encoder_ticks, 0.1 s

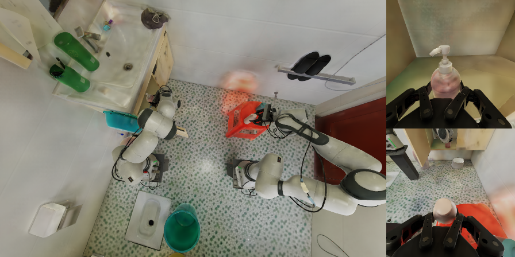R joints 70 -46 -99 -151 -12 148 -94, 425 -438 548, 16 62 -76, 97 -25 0, 53. L joints -50 56 38 -112 56 134 -147, 601 489 448, 28 88 -37, 95 -30 0, 75. Camera 72 -1 1550, 23 5 -97, 7 -100 -3
2842,1529,924,328,1911,3727,983,53,1476,2684,2481,773,2688,3578,376,75

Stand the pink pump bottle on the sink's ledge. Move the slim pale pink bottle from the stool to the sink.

2842,1529,923,328,1912,3727,983,12,1477,2686,2480,776,2683,3575,379,35
